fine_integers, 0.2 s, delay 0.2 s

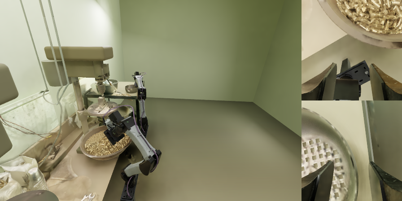R 140 -778 354, 5 -80 -60, -97 11 -23, 45. L 110 251 311, 59 -36 -72, -47 -88 5, 44. Camera -208 964 926, 10 -91 -39, -99 -10 0
13960,-77789,35371,15173,-19024,9951,4505,11047,25053,31139,26416,-6400,10486,4351

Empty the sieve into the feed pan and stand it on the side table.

13338,-72869,40272,14236,-17963,10167,4642,11074,25034,31139,26417,-6400,10483,4406
